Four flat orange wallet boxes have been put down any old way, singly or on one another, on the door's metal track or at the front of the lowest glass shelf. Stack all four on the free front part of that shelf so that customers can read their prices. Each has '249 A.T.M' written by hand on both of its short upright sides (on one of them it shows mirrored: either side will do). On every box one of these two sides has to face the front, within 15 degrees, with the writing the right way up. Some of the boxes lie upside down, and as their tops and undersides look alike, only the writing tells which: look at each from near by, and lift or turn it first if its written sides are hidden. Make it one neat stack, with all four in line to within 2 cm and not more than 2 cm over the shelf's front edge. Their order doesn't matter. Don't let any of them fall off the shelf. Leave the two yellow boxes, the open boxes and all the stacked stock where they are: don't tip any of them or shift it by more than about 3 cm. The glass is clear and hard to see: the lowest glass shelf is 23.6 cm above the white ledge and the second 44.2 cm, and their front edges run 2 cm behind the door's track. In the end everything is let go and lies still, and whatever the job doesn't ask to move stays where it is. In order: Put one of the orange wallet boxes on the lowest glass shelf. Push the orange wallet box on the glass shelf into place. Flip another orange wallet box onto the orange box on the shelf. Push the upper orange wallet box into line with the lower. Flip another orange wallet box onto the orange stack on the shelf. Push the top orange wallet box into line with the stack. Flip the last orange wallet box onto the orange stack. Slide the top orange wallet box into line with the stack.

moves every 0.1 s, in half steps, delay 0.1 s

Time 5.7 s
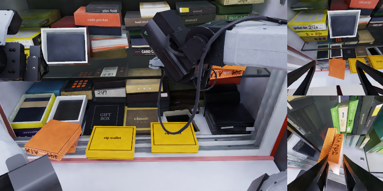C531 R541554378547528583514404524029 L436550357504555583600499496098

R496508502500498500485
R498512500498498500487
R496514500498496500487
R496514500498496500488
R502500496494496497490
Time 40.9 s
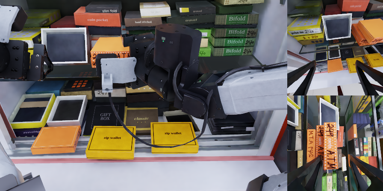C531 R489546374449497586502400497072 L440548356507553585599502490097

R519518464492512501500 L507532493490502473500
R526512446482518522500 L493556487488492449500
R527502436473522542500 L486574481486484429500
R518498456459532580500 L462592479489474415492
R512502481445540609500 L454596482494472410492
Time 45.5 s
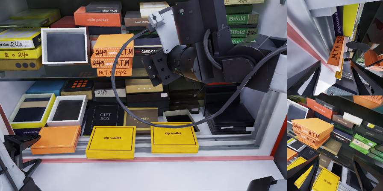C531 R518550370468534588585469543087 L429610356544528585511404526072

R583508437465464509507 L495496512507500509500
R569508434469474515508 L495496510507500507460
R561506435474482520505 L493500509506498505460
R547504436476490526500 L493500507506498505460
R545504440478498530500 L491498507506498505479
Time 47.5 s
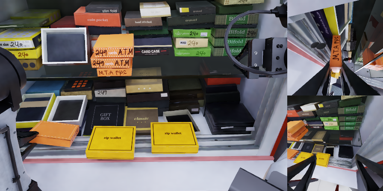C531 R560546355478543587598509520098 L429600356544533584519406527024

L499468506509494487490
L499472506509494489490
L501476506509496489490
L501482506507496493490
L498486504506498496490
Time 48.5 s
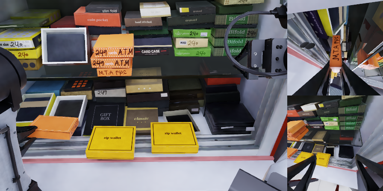C531 R560546355478543587597509521098 L429596357544527586512404524024

hold
hold
L503492492501504516490
L508482481505508530490
L510470479510512547490
L512466477511514559490
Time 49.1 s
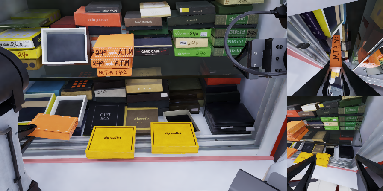C531 R560546355478543587598509520098 L429593356542528586523405520024

L518466478512518567490
L520466478512518573490
L524468478513520579490
L528470478513522583490
L536470479514526591490
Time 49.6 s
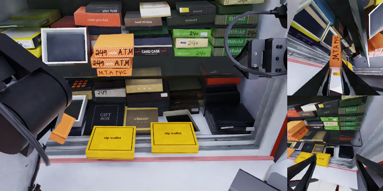C531 R560546355478543587598509520098 L432584353535535587567425504023

L542472478514530597490
L546474480517532601490
L548476480517534603490
L551480484519536601490
L553482486521540601490
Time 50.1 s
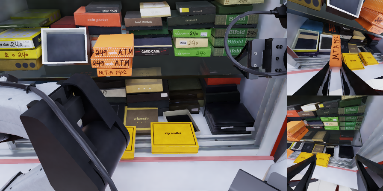C531 R560546355478543587598509520098 L441577350525542587596482481023

L557478489530546600490
L562470493541550601490
L574464492552562596490
L588456491564572589490
L589442486574580574490
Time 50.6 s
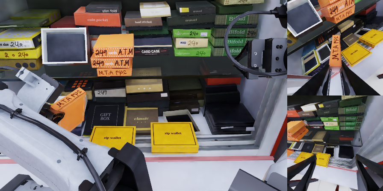C531 R560546355478543587598509520098 L456572347535537586576543451023

L591432480582584565490
L582420477591582557490
L576412472599582552490
L560400479607574553490
L547394486611566553490
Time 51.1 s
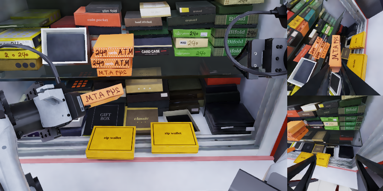C531 R560546355478543587598509520098 L474559341573513567523587457023

L532384497617548552490
L521372506621536550490
L508370527610518539490
L498370548595508528490
L484390592555494507490
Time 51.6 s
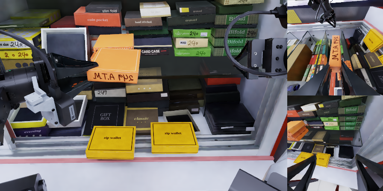C531 R560546355478543587598509520098 L480541341590500543494599512023

L470402623526486494490
L462436640499478484490
L456464642484474481490
L467484609491476485490
L479492580499482490490
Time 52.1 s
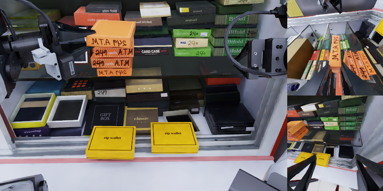C531 R560546355478543587598509520098 L474536366589498545500600503023

L488502549508486495490
L492512529512488497490
L494518519508486497490
L494524519502486496490
L491508517504486498490
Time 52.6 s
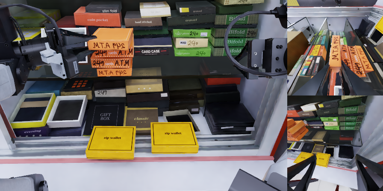C531 R560546355478543587598509520098 L474541370589498545502600500023

L491500517506486498490
L491498517506486498490
L491498517506486498490
L491496517504486498540
L491496517504486498540
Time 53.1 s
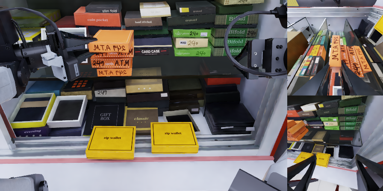C531 R560546355478543587598509520098 L474542371589498545502600501036

L491496515502488496530
L495500510498492496505
L498502482496496496500
L500502456494502499500
L495504444488494495500
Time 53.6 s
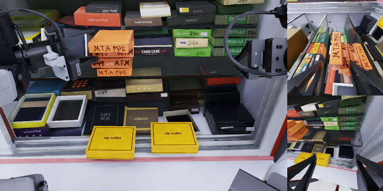C531 R560546355478543587598509520098 L473542370587496549503600502066

L489506447483488491500
L490510481463468469500
L493510515448450450500
L497504534438444437500
L494504545436442431500
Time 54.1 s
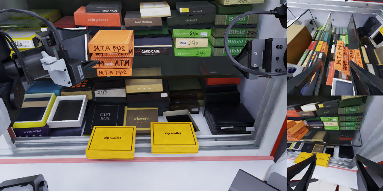C531 R560546355478543587598509520098 L476539362577490562519598492066

L484500544440442431500
L475496538444442432500
L468494531450442434500
L464488525456442435500
L459484519460442435500
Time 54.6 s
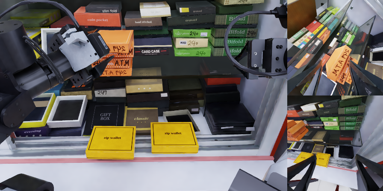C531 R560546355478543587598509520098 L480540364557489582558575469066

L455478514465440437500
L452472506468440434500
L452472500470438432500
L449478494472438426496
L447480488473436420495
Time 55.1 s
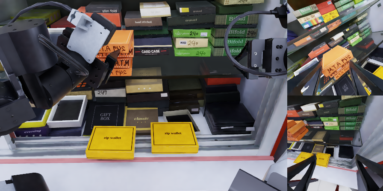C531 R560546355478543587598509520098 L481539363532494595587541474065

L456486484477436418500
L468490479481438417500
L489496491488454435500
L502498504494468450500
L504490526499486470500
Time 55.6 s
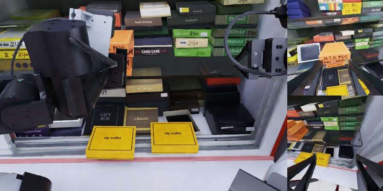C531 R560546355478543587598509520098 L482542360504501600600505496062

L509480539501500484500
L504474546503506492500
L510472543503510494500
L515476541504512496500
L517476539504510498500
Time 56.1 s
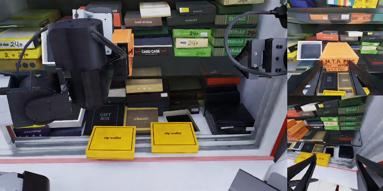C531 R560546355478543587598509520098 L481542368498501600600499502062

L515476537504510498500
L513474535504510498500
L507480532504506498500
L504486526502502500500
L505486518
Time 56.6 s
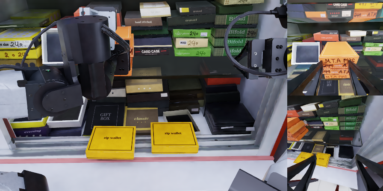C531 R560546355478543587598509520098 L481543375497502600600501503062

L507484509
L506480505504504498500
L506478503504504498500
L506478503504504498500
L506480503504504498500
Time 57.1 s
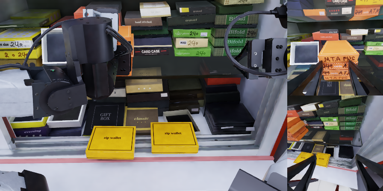C531 R560546355478543587598509520098 L481544375497502600600502503062

L504480504
L504484502
L502492500
L502498500
hold
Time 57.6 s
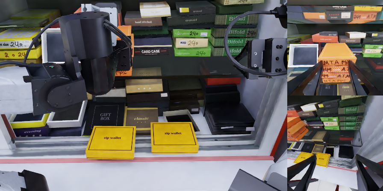C531 R560546355478543587598509520098 L482541376498501600600500502062

hold
hold
L489506483498494504500
L477508464497486506500
L475506438496484504515
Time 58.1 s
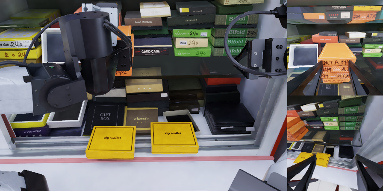C531 R560546355478543587598509520098 L482541374498500600600500502062

L475506418497486506515
L479504421497488506530
L482504431497490506522
L490506453497494506512
L497502466497498506500
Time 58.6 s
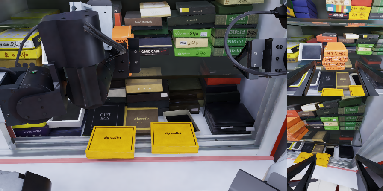C531 R560546355478543587598509520098 L483538359500500600600498500097

L493502483499496506500
L489502491498496504500
L490504495
L492504495
L492504497
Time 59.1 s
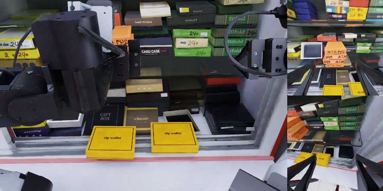C531 R560546355478543587598509520098 L482538358500500600600499500097

L492504497
L494504497
L498502498
hold
hold
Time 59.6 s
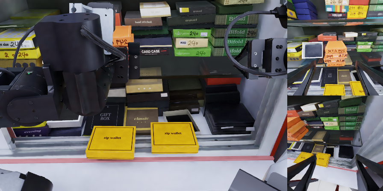C531 R560546355478543587598509520098 L482538357499501600600502501097

hold
hold
hold
hold
hold
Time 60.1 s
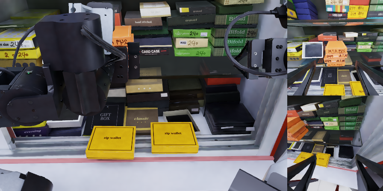C531 R560546355478543587598509520098 L482538357499501600600501501097

hold
hold
hold
hold
hold
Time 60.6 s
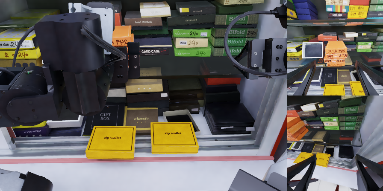C531 R560546355478543587598509520098 L482538357499501600600501501097

hold
hold
hold
hold
hold
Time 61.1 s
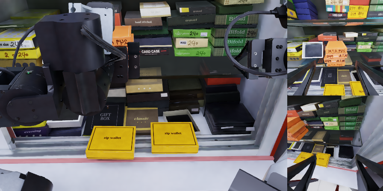C531 R560546355478543587598509520098 L482538357499501600600501501097

done
